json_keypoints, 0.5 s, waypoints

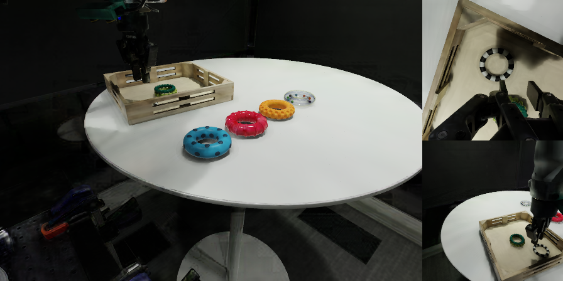R 449 288 77, -1 -3 -100, -18 98 -3, 34. Camera 166 -323 274, 55 65 -53, 75 -66 -2
{"arm": {"points": [449.9, 291.5, 197.1, 453.6, 261.6, 77.9, 443.9, 314.4, 76.4]}}

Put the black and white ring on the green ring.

{"arm": {"points": [434.5, 286.6, 190.2, 439.4, 259.3, 70.3, 430.1, 312.5, 70.0]}}
